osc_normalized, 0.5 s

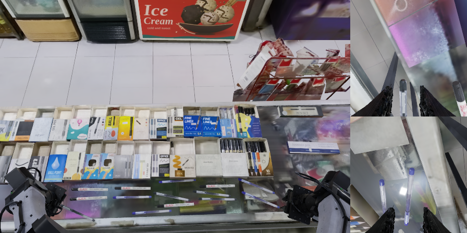R 161 -339 74, 15 14 -98, -92 37 -9, 29. L 198 440 41, 9 10 -99, 91 -42 4, 28. Camera 40 48 934, 48 -3 -88, -4 -100 1

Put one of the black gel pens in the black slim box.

[-0.007, -0.005, -0.129, 0.007, -0.012, -0.035, 0.40, 0.003, 0.002, 0.001, 0.000, 0.000, 0.000, 0.42]
